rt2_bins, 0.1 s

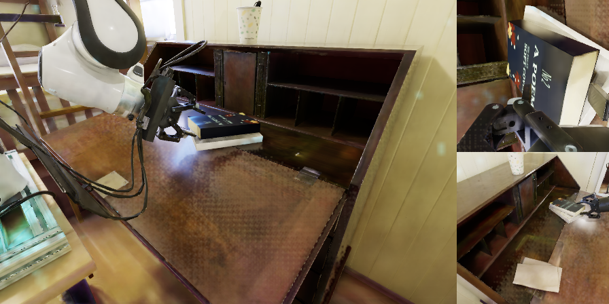R 445 -197 67, 85 -18 -50, -49 9 -86, 61. Camera 71 -657 292, 65 59 -48, 67 -74 -1

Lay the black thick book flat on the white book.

0 124 129 140 130 132 128 21
